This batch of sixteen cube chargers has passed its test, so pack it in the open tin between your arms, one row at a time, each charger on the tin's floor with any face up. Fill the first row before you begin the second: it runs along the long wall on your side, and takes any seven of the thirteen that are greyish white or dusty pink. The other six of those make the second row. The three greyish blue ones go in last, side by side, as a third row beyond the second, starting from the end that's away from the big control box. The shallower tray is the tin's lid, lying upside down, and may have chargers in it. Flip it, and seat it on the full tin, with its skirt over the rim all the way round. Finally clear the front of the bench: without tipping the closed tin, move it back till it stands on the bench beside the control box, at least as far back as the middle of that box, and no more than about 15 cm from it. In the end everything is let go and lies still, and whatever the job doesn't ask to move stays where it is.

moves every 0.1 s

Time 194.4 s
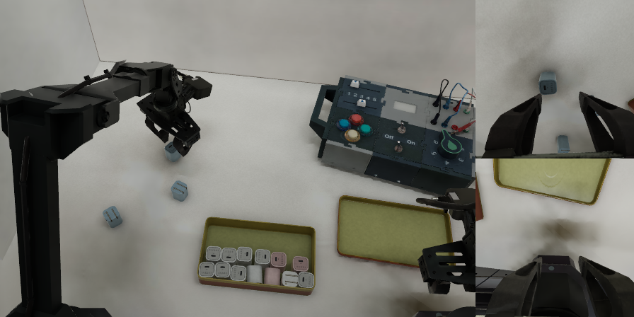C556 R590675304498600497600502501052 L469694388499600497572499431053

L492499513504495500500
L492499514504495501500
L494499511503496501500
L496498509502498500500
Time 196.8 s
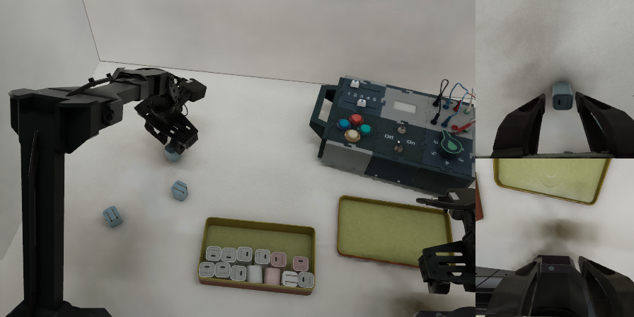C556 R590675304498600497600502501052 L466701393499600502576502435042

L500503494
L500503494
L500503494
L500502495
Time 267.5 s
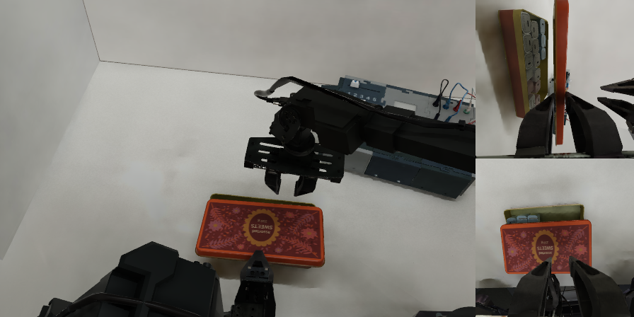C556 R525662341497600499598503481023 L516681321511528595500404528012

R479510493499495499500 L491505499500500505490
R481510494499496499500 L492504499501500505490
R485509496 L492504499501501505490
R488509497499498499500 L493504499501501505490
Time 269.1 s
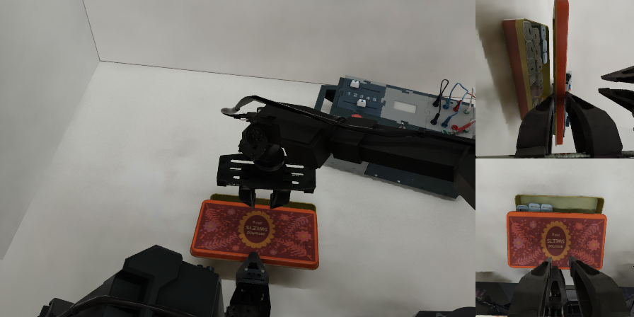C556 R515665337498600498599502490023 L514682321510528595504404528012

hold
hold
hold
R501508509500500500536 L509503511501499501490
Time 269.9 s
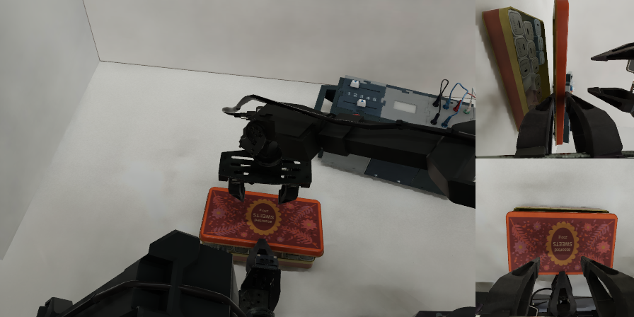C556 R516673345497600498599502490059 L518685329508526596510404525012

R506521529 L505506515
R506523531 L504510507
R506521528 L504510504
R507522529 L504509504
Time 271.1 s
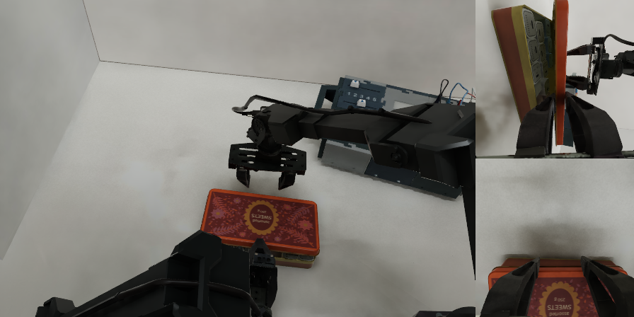C556 R518698366497600498599503489059 L517690331508526596509404525012

R502515496 L498501494500499497490
R503508493 L499502496500499497490
R503503491 L500502498500499497490
R502501489 L501501499500499497490
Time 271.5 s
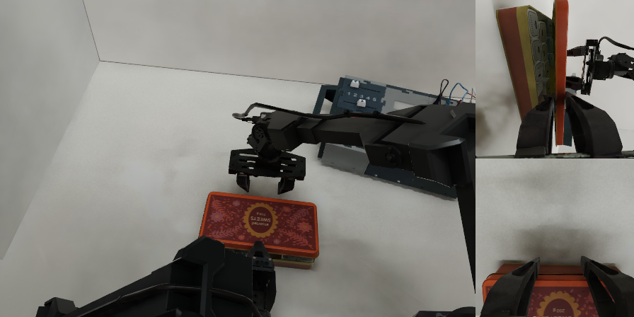C556 R519702365497600499599503489059 L517691330508526596507403525012

R501499489
R502498491
R502497493 L501500499499499498519
R501495495 L501500499499499498519
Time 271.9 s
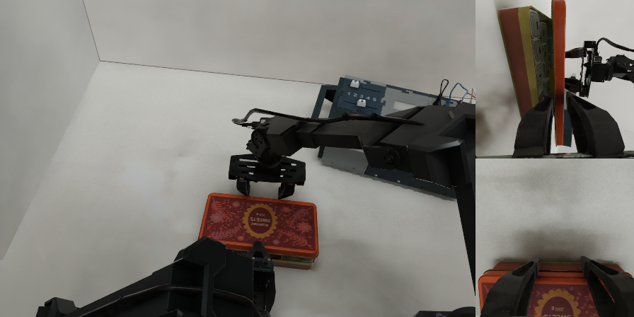C556 R519703363497600498599502490059 L516691330508526596506403525021

R501494496 L501500496499499498515
R500494497 L501500493
R501494495 L502501491
R500493495 L502502491
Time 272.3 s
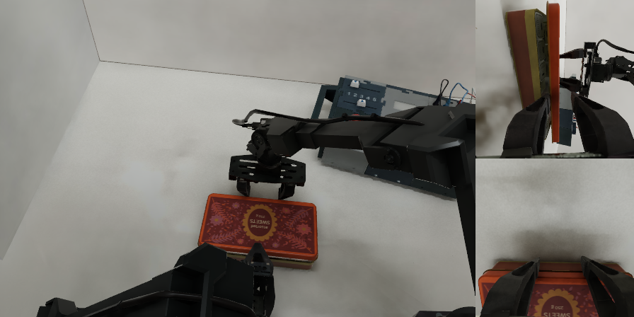C556 R519703363497600498599502489059 L516691327507526596505404526029

R500493493 L501501490
R500494492 L501501488
R499493492 L496497486
R499493491 L492493485
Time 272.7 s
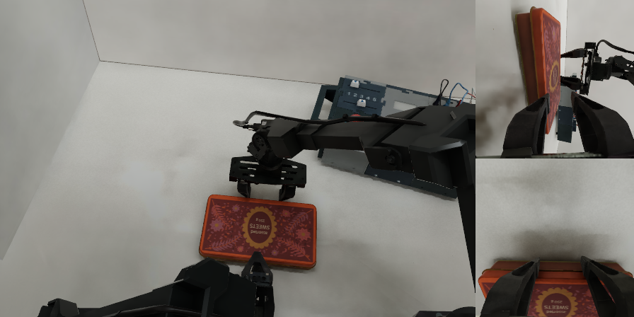C556 R519703362497600498599502489059 L515692323508527596505404526029

R498493492 L490479492497500500500
R498493493 L489466500493499500500
R498493494 L492470504493498499500
R498489496 L485473509493498499500
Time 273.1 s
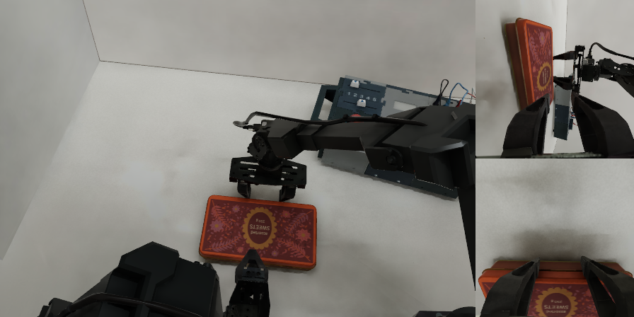C556 R519703362497600498599502489059 L513683321508532594505405532029

R499485498 L477473513492497500500
R499484501 L474471515491497500500
R500473500 L465467520490497500500
R499461499 L457464524489497499500
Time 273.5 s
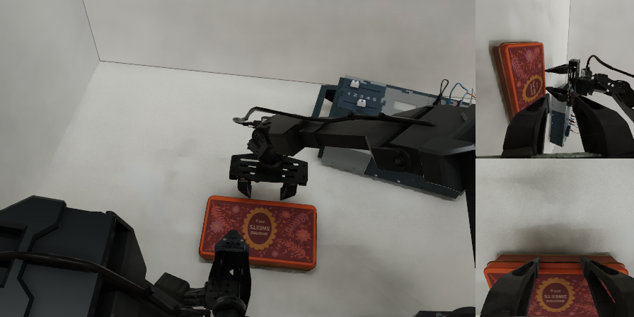C556 R519698361498600497599501489059 L503671326505543590505410542029

R496465490504500501500 L457468524490497499500
R494478482507500500500 L462473521491497499500
R494488474508499499500 L467476517492498500500
R497493479506498500500 L477484512494498500500
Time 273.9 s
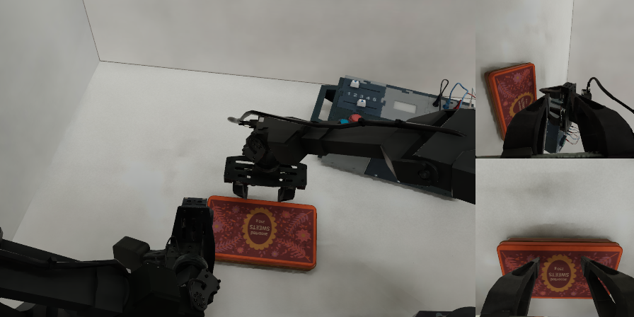C556 R517691354498600504599502490059 L490661333503552585504415552029

R498493479507499500500 L475489514494498499500
R499493476509501499500 L471492517492498500500
R497493473509500499500 L468493518492497500500
R495492468510498499500 L471494516492497499500
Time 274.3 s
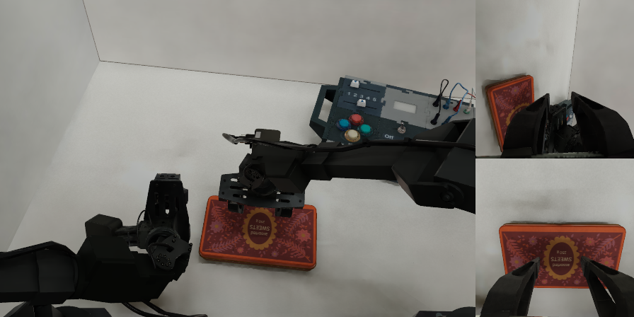C556 R515689345499599514599502488059 L480658338501559580503420559029

R496492465511499499500 L474496514491498499500
R498494473509498499500 L481498511492498500500
R497495473509498499500 L491499507496498499500
R500495475509499498500 L500498505
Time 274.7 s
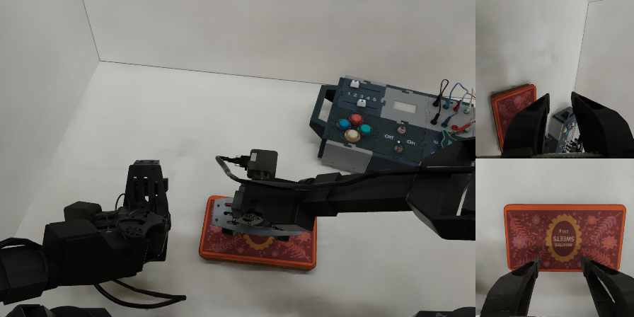C556 R513687335500597525599503488059 L474658340499566575502425566029

R498495474509498498500 L503497504
R501497483505498498500 L503497504
R502498487504499499500 L503497504
R503498489504500499500 L503497504
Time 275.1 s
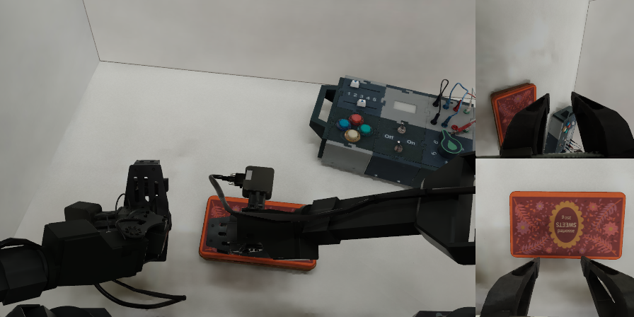C556 R511686328500595532599504490059 L474657340500566575501425566029

R502498488505500498500 L502497504
R503498489504499498500 L501498503
R503498491503499498500 L501500502
R504498493503500498500
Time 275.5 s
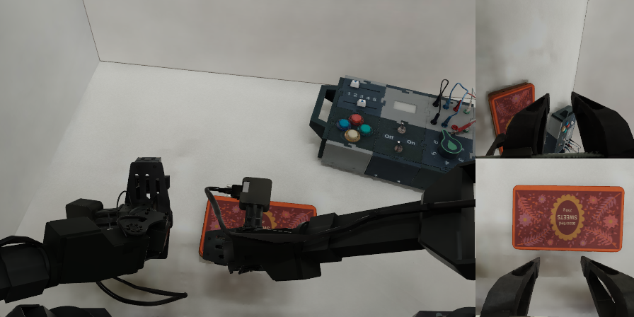C556 R510685324500593536599503491059 L474657341500565576502424565029

R504499493503500498500
R504499493503500499500
R503499494
R504499498
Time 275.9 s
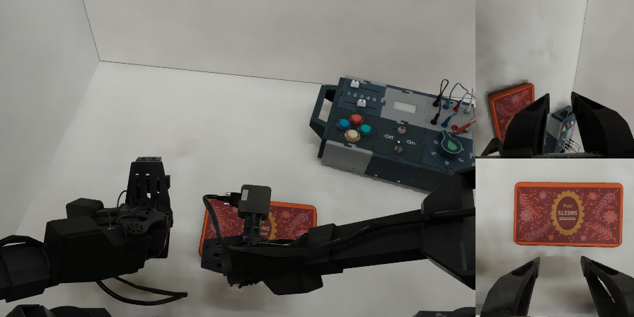C556 R510685321500592538600504491059 L474657341500565576502424565029

R505500500
R505500502
R505500501
R505500501
R505500501
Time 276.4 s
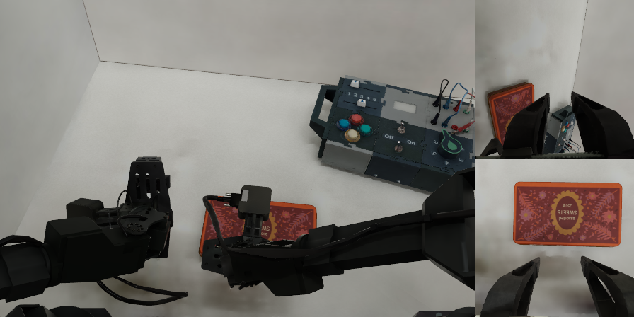C556 R510685321500592538600503491059 L474657341500565576501424565029

R504500502
R503500501
R502500501
R501501501
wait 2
R501511498497501500500
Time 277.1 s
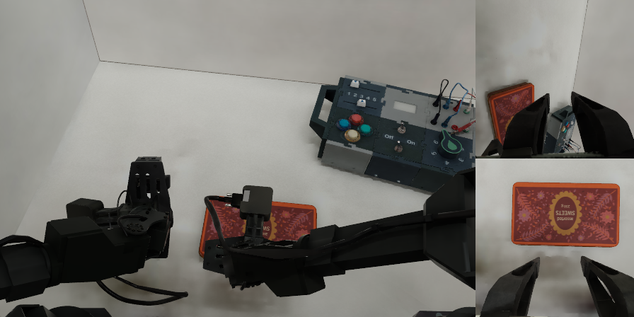C556 R511685321501592538600503491059 L474657341500565576501424565029

R503522494493501500500
R504531491491501500500
R504534490490501500500
R503534495493501500500
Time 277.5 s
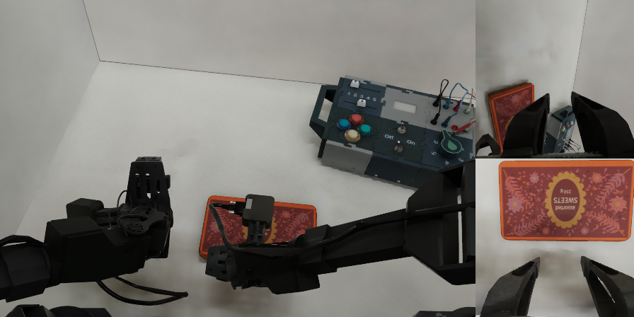C556 R511693318500595530599504489059 L474657341500565576501424565029

R503534502497500499500
R503525508
R504515511
R505508521500498499500
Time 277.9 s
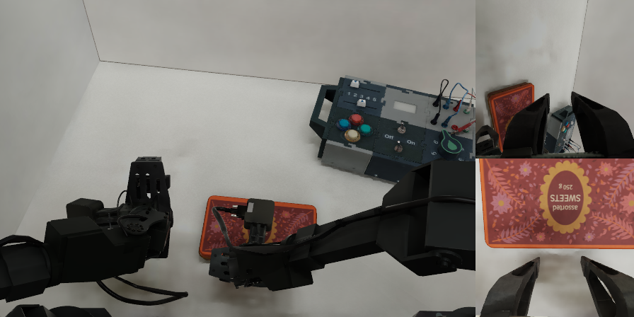C556 R512700321500596528599503489059 L474657341500565576501424565029

R506504529500495500500
R507503536500493500500
R505503537501493500500
R504502542502493500500
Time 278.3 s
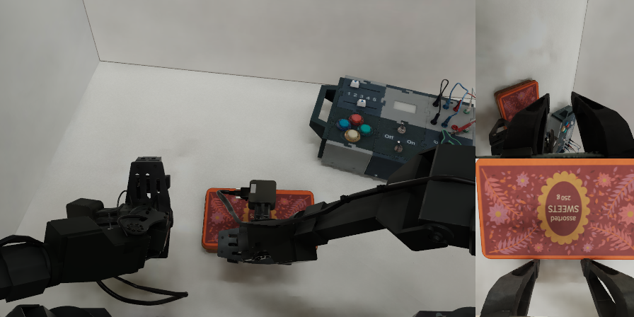C556 R515701332499596529600502497059 L474657341500565576501424565029

R502501545502492500500
R501501540502493500500
R500501541502494501500
R498501542502492501500
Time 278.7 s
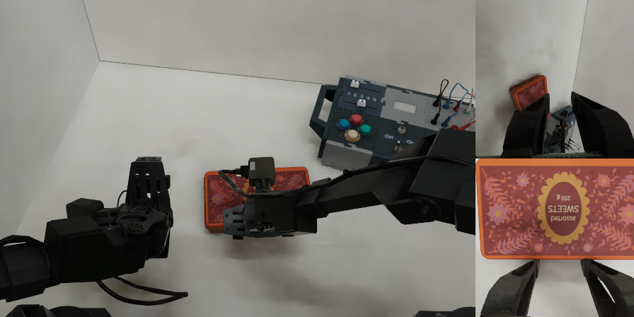C556 R516701345497595530600501508059 L474657341500565576501424565029

R498500544502492501500
R496499545502495501500
R493500546
R492500547502500502500
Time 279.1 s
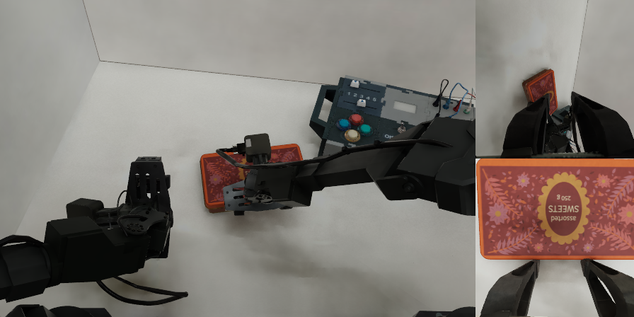C556 R515701359495595531599501514059 L474657341500565576501424565029

R493499548503501502500
R492498548503501502500
R493498548503501502500
R493498543
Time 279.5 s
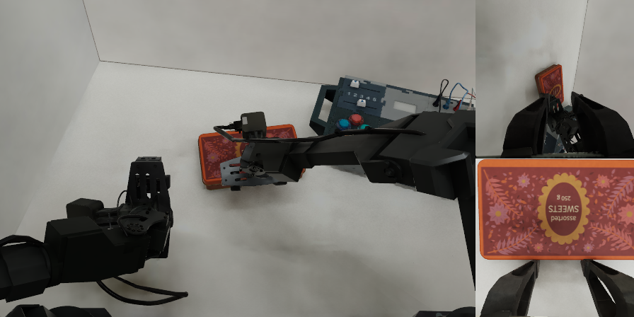C556 R514702373494594534599501514059 L474657341500565576501424565029

R493498544503503501500
R491497546503506501500
R493496533502505501500
R495496535502505502500
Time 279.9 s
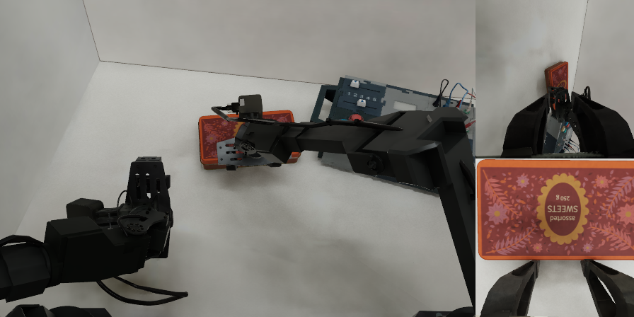C556 R512702385496594535600501509059 L474657341500565576501424565029

R493496539503505502500
R495496533503504502500
R497495536503505501500
R497495542503506501500
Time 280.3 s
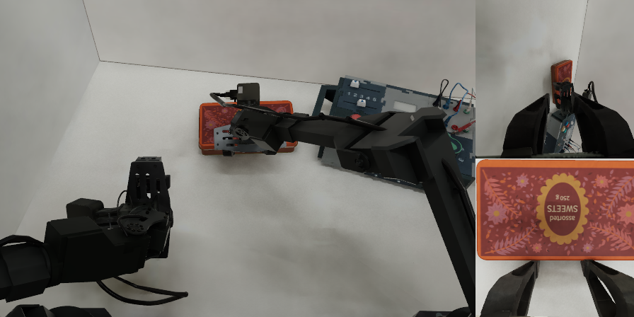C556 R510702395498593536600501503059 L474657341500565576501424565029

R497494544503506501500
R499493547504507502500
R500494548504507502500
R500493536504505502500
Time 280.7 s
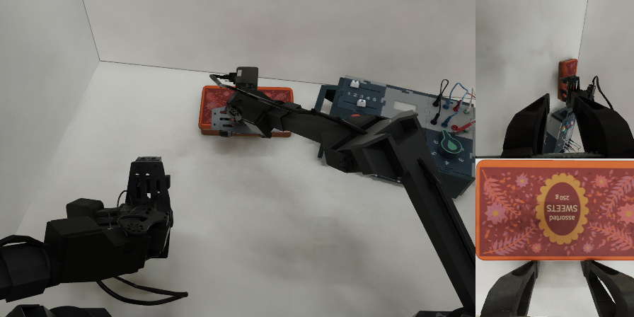C556 R510703407501592538600501495059 L474657341500565576501424565029

R500492526503503501500
R499491522503502501500
R499492527503503501500
R500491533503504502500
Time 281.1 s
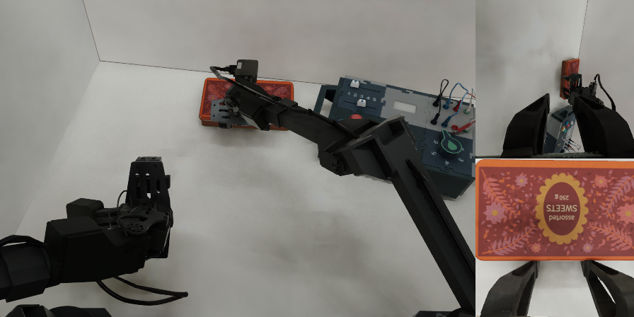C556 R509703413503592539600500492059 L474657341500565576501424565029

R502490529503503502500
R503490522503502502500
R502491510503501502500
R500490502503501501500
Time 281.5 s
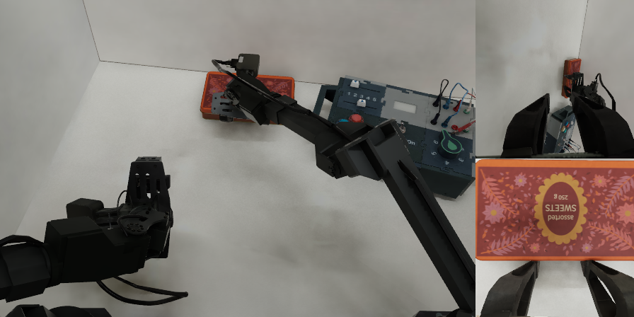C556 R510704417504592539599500490059 L474657341500565576501424565029

R498487490
R494478482503500502500
R488460484504498503500
R485447486504497503500
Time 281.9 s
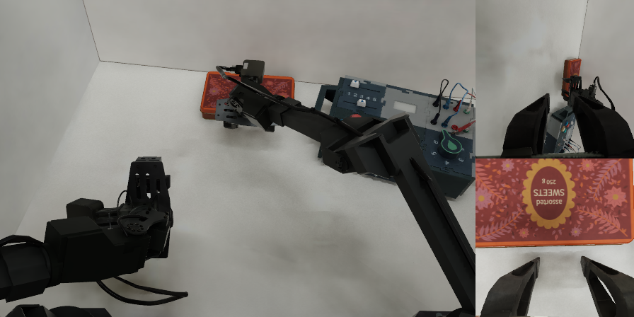C556 R512701411505592539599499488059 L474657341500565576501424565029

R485439492506498502500
R488436496509499502500
R489452499507499502500
R491470500505498502500
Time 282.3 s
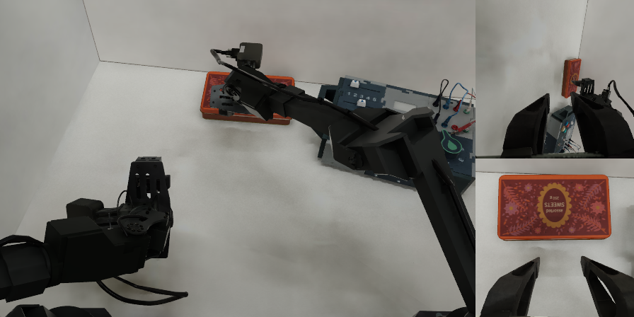C556 R510688409505590544599500488059 L474657341500565576501424565029

R492482501503499502500
R493484502503499502500
R492484502503499502500
R492484502503499502500
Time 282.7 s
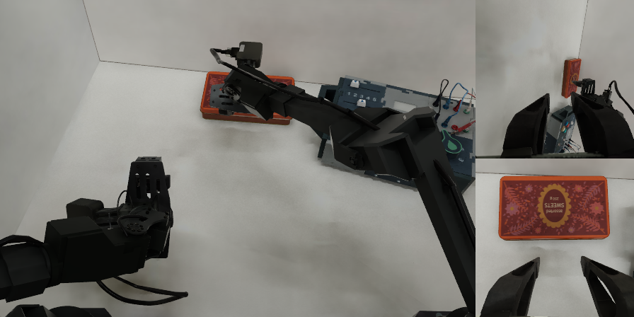C556 R510686409505590544599500489059 L474657341500565576501424565029

R493486502502499502500
R495491501
R497493502
R497495502
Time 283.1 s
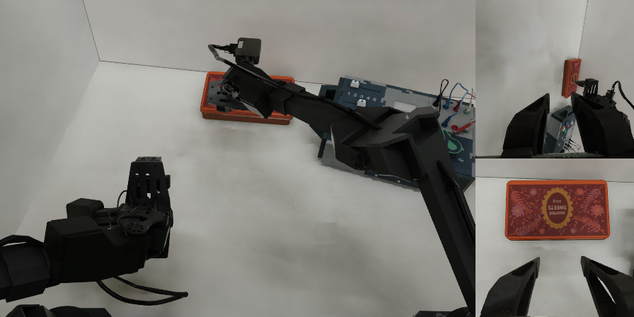C556 R509684409504589545599501489059 L474657341500565576501424565029

R498498501
hold
hold
hold
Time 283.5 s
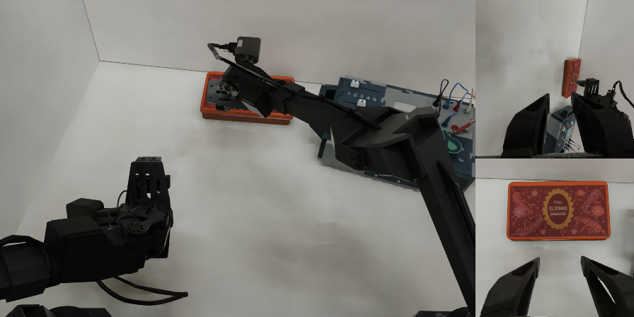C556 R509684409503589545599502489059 L474657341500565576501424565029

hold
hold
hold
hold
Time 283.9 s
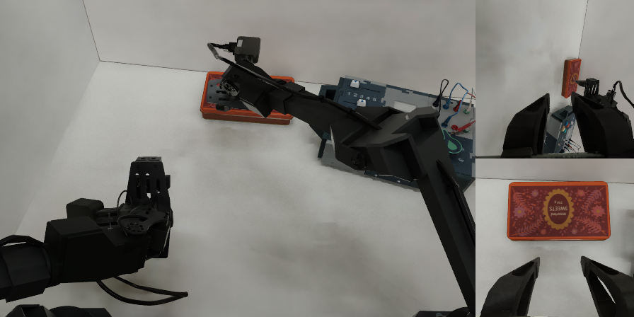C556 R509684409503589545599502489059 L474657341500565576501424565029

hold
hold
hold
hold
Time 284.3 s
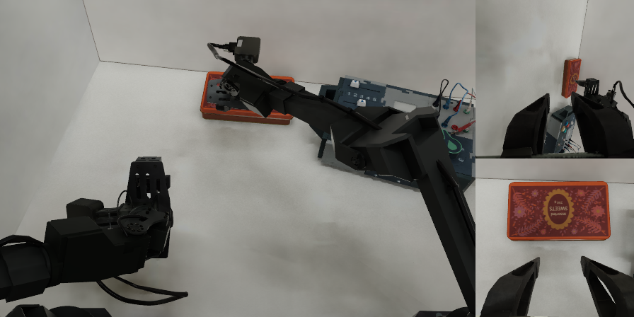C556 R509684409503589545599502489059 L474657341500565576501424565029

done
